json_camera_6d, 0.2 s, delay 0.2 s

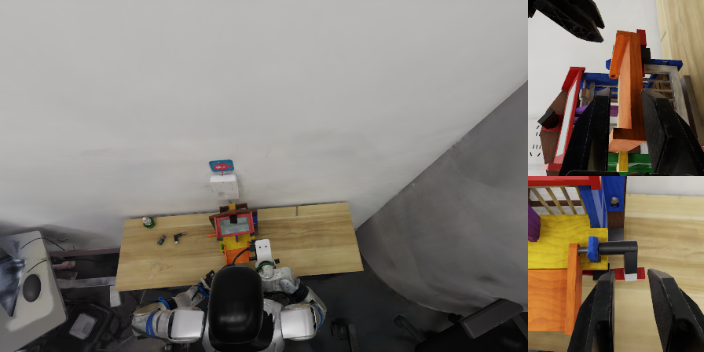R -8 267 1029, -12 -33 94, 99 -14 8, 21. L -117 333 1033, 77 -57 29, -2 43 90, 19. Camera 1205, 2 -43 -90
{"right": {"position": [-0.008, 0.267, 1.029], "rotation": [-0.110, -0.934, -0.340, 0.987, -0.144, 0.077], "gripper": 0.021}, "left": {"position": [-0.117, 0.333, 1.033], "rotation": [0.640, 0.698, -0.321, -0.017, 0.431, 0.902], "gripper": 0.019}}

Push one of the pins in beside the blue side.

{"right": {"position": [-0.009, 0.267, 1.029], "rotation": [-0.109, -0.934, -0.341, 0.987, -0.144, 0.078], "gripper": 0.022}, "left": {"position": [-0.121, 0.339, 1.031], "rotation": [0.629, 0.705, -0.327, -0.016, 0.433, 0.901], "gripper": 0.019}}
